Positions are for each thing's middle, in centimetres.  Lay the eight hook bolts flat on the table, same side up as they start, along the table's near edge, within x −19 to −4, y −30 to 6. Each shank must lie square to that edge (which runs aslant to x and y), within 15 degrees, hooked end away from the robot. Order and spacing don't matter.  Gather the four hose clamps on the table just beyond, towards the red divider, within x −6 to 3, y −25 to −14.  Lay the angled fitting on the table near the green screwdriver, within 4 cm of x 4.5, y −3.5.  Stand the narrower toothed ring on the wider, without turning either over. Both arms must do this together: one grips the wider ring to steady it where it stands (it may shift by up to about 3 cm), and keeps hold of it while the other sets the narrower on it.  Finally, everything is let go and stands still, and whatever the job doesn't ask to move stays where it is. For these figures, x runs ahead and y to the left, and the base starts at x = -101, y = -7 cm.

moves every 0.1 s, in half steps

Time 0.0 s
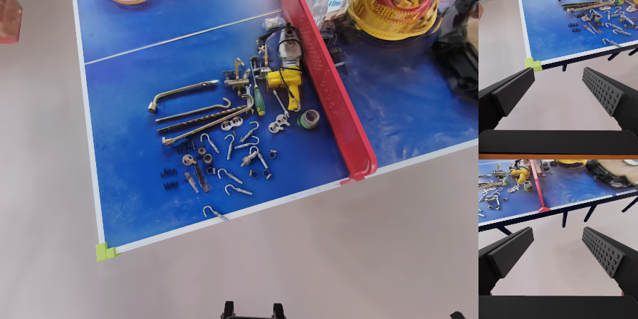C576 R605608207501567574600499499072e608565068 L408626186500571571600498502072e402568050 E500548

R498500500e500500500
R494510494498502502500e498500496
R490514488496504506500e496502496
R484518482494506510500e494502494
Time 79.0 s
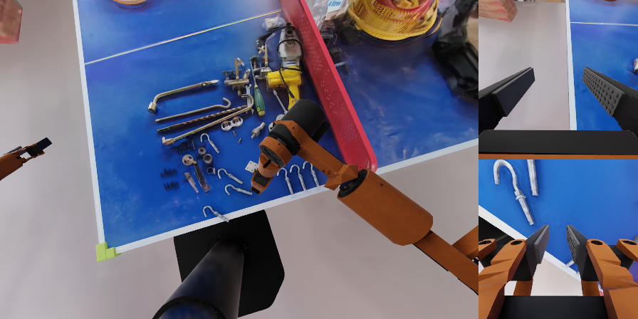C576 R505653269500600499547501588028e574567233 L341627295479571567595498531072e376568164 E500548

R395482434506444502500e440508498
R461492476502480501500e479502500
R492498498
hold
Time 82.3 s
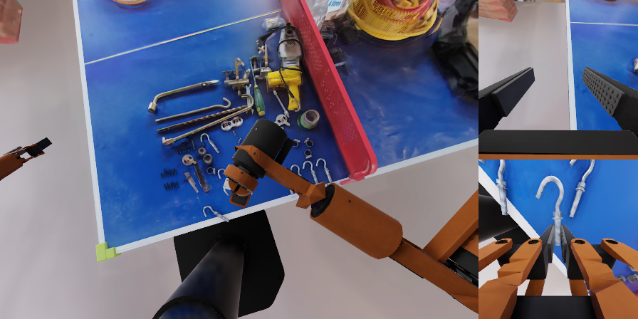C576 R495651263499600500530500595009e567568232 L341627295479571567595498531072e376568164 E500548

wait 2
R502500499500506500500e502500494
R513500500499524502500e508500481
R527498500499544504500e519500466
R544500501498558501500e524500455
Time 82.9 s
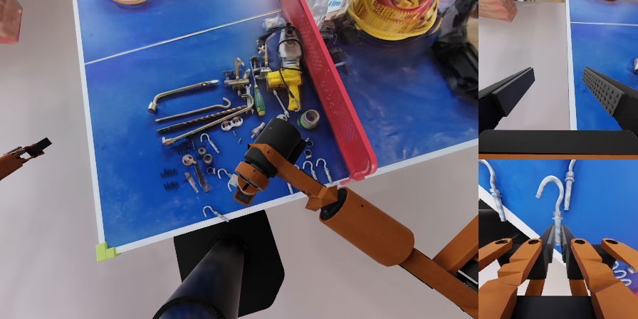C576 R498650263497600500548501588009e569568229 L341627295479571567595498531072e376568164 E500548

R558502501498566499500e525498447
R568502502498572499500e530496442
R574502504499570497500e530494444
R574502504499562496500e525492451
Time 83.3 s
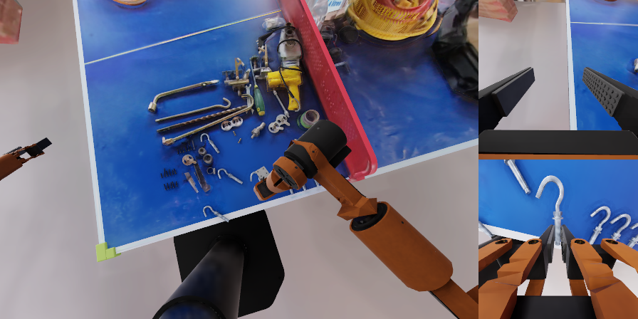C576 R514651264498600500589502546009e575568217 L341627295479571567595498531072e376568164 E500548

R562502502501548496500e523492461
R542500500501528498500e516494476
R517500499500510500500e507498490
hold
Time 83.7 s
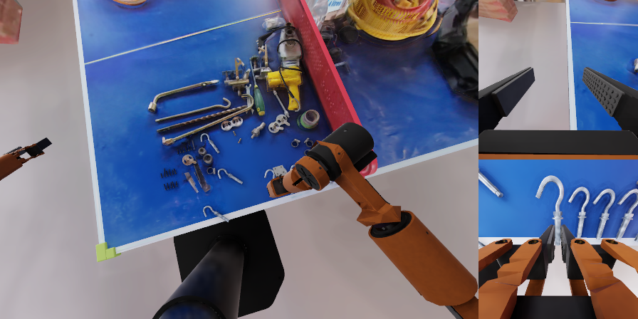C576 R521651265500600501596500529009e578567212 L341627295479571567595498531072e376568164 E500548

hold
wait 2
R500514500
R500530500
R500538500
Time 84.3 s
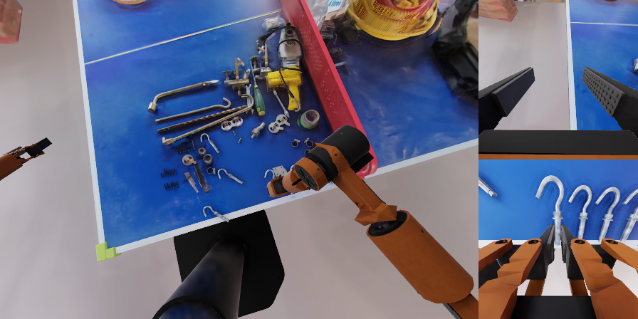C576 R521655265499600501596500528009e578567212 L341627295479571567595498531072e376568164 E500548

R500540500
R500522500
R500508500
R499502502500498500514
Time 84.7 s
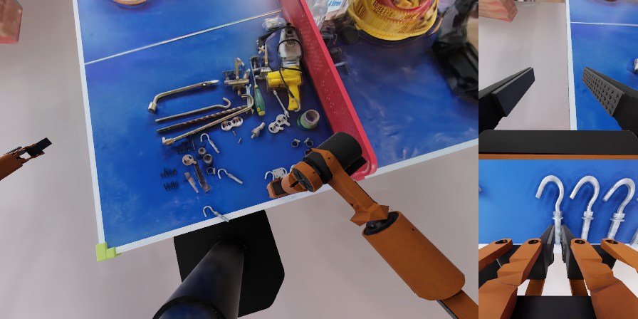C576 R522660265500600501596500529010e578567212 L341627295479571567595498531072e376568164 E500548

R500500500500498500511
R500500500500500500508
hold
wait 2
R500484500
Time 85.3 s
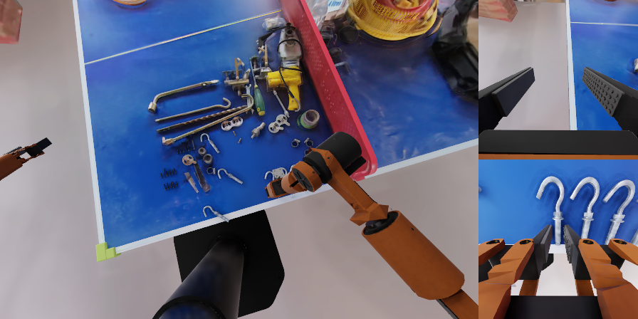C576 R521659265500600501596500529019e578567212 L341627295479571567595498531072e376568164 E500548

R500466500
R500460500
R500460500
R500476500
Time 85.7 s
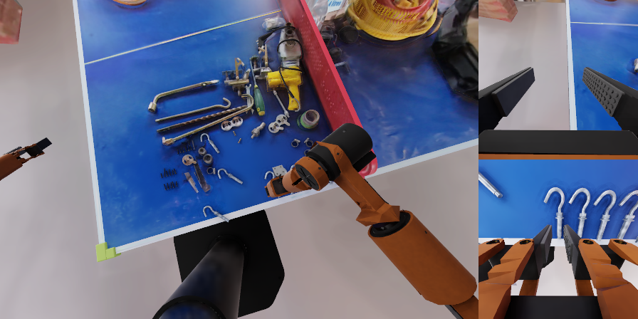C576 R521652265499600501596500530019e578567212 L341627295479571567595498531072e376568164 E500548

R500494500
hold
hold
R482502503500492500500e488502511
R440506511498470501500e460510534
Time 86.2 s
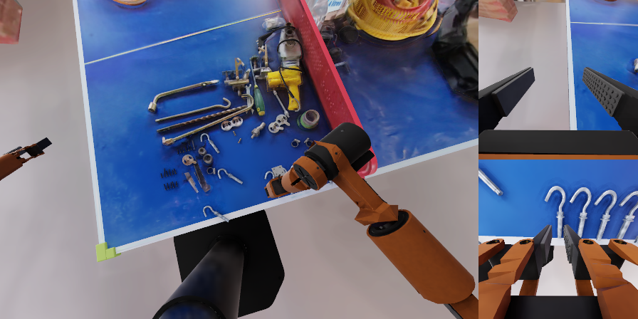C576 R519652265500600500594500535019e576567215 L341627295479571567595498531072e376568164 E500548

R393506521497444503500e429512562
R369502531499430504500e413508578
R372496536502428501500e410502581
R395490535504438499500e422494570
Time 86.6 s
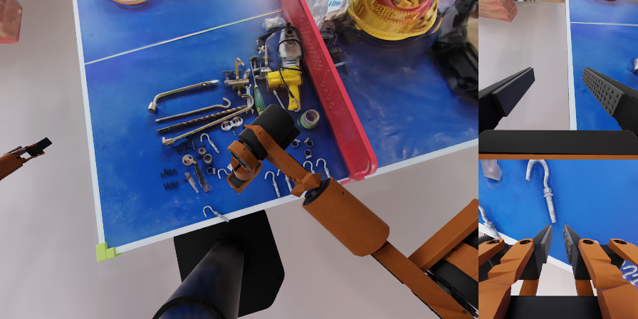C576 R493652271499600499564501577019e560568229 L341627295479571567595498531072e376568164 E500548

R436490524504460499500e450494545
R473494513502486501500e480496519
R494498505
hold
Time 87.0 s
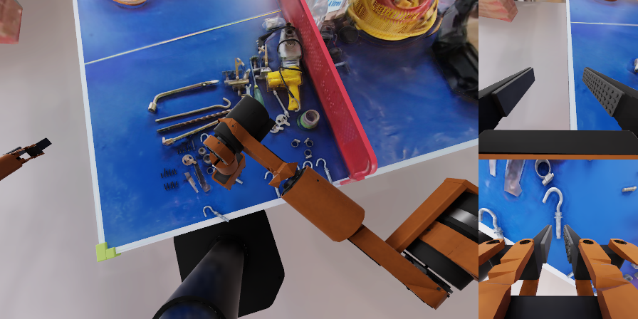C576 R487651274499600501554500584019e554568234 L341627295479571567595498532072e376568163 E500548

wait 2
R499516502501498498507
R499532504501498498507
R499538502500500500506
R499538502
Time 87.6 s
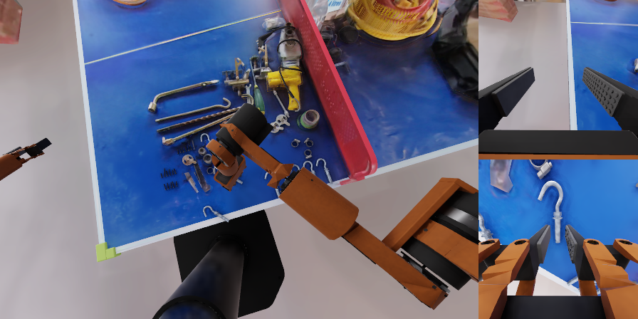C576 R487658274500600500554500584024e554568234 L341627295479571567595498532072e376568163 E500548

R500524500
R498508499
R498502499500500500495
R500500500500500500495
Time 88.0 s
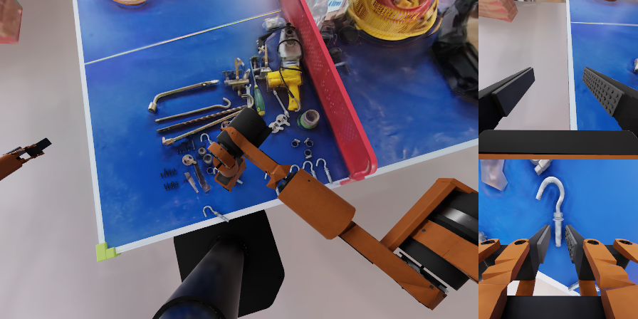C576 R487660274500600500554500584022e553568234 L341627295479571567595498532072e376568163 E500548

R500500500500500500495
R500500500500500500495
R500500500500500500495
R500500500500500500495
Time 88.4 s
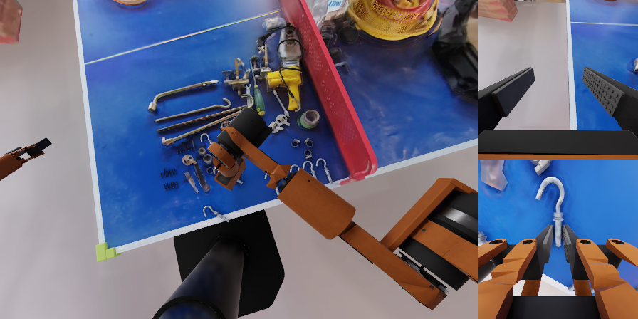C576 R487660274500600500554500584015e553568234 L341627295479571567595498532072e376568163 E500548

R500500500500500500495
R500500500500500500495
R500500500500500500495
R500500500500500500495
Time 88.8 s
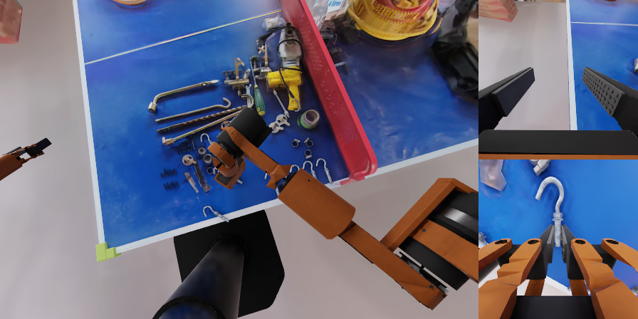C576 R487660274500600501554500584009e553568234 L341627295479571567595498532072e376568163 E500548

R500500500500500500495
R500498500500500500495
R500500500500500500495
R500494500500500500508
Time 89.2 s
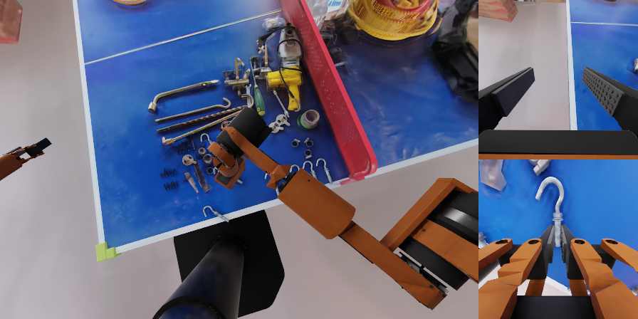C576 R487660274500600501554500584009e553568234 L341627295479571567595498532072e376568163 E500548

R500486500
R500462500
R500440500
R500464500
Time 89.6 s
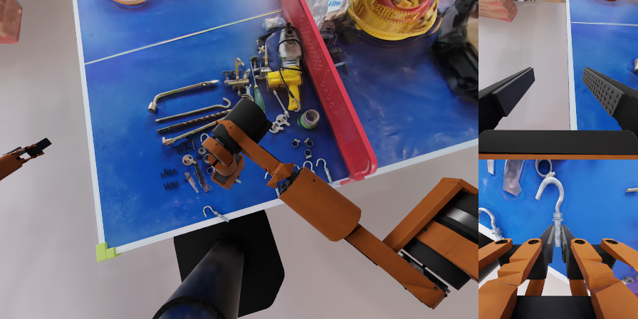C576 R486652273500600501554500584009e554568234 L341627295479571567595498532072e376568163 E500548

R500492500
hold
hold
R505500497500504500500e504500495
R517500486499520502500e513504477
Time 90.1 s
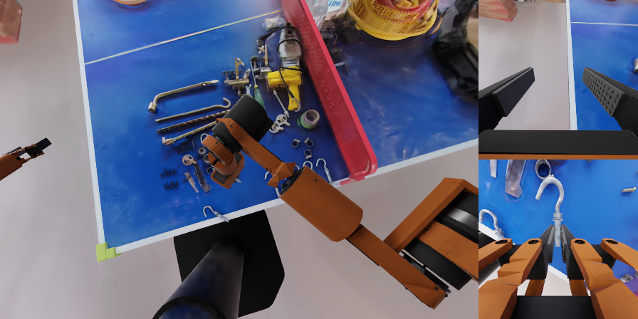C576 R486651274499600501555500584009e554568234 L341627295479571567595498532072e376568163 E500548

R533502475499538502500e527506454
R552504466497550501500e536504438
R566502464497556501500e541502429
R573502466498558499500e543498428
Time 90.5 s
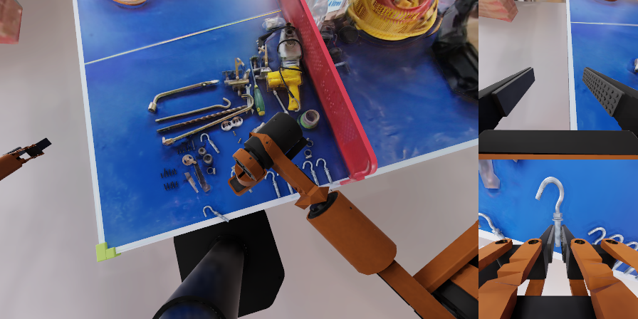C576 R497651267498600500581502558009e561569222 L341627295479571567595498532072e376568163 E500548

R573502466499554497500e540496433
R562498475501542496500e534494446
R540498485501526498500e521496467
R517500493500510500500e509498486
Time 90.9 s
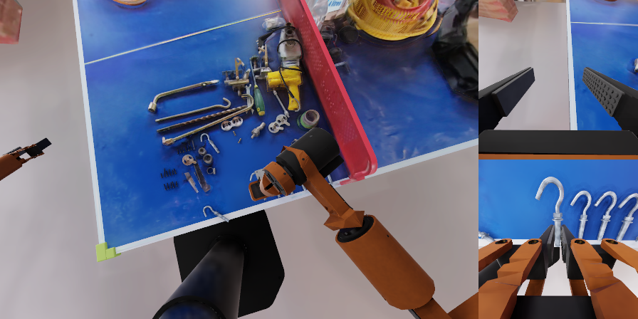C576 R509651263499600500596500530009e567568211 L341627295479571567595498532072e376568163 E500548

hold
hold
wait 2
R500514500
R498530499500498500500
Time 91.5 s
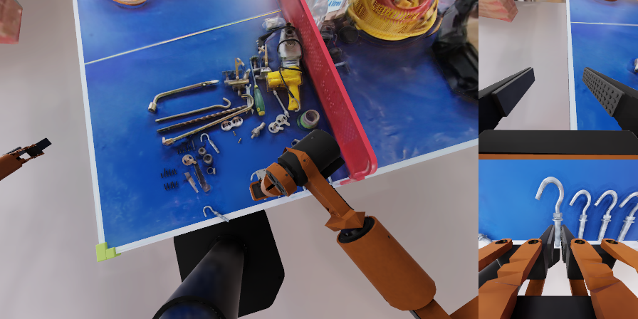C576 R510653263499600501596501529009e568568210 L341627295479571567595498532072e376568163 E500548

R500536500
R500538500
R498524499
R500508500
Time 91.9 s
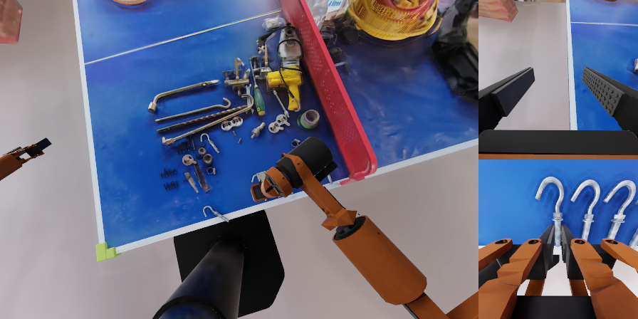C576 R511660262500600500596500529009e568568211 L341627295479571567595498532072e376568163 E500548

R500502500500500500514
R499500502500500500511
R500500500500500500508
hold
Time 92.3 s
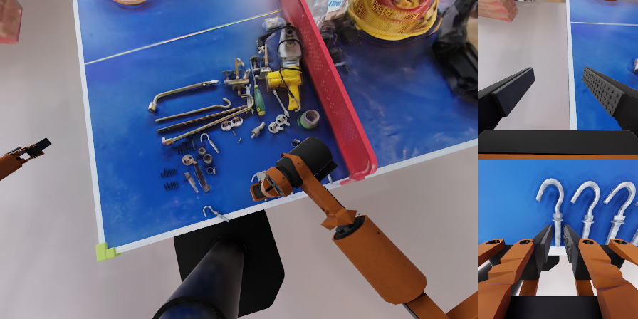C576 R510660263500600501596500529019e568568211 L341627295479571567595498532072e376568163 E500548

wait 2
R500484500
R500466500
R499460502500500500507
R500460500500500500507
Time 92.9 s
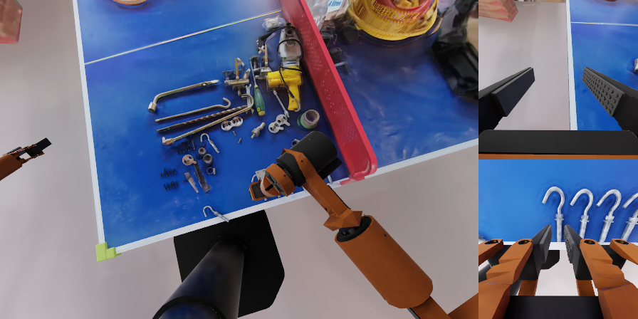C576 R510653263499600501596500529022e568568211 L341627295479571567595498532072e376568163 E500548

R500478500500500500506
R500496500
hold
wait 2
R477500487498488499500e486502504
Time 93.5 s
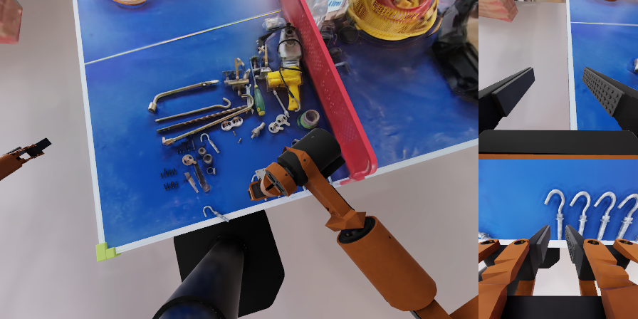C576 R509651262500600501595500531025e566568211 L341627295479571567595498532072e376568163 E500548

R419504456497456501500e459504510
R366504425497426503500e430504516
R349498413499410502500e416502520
R372492427504418501500e423498520
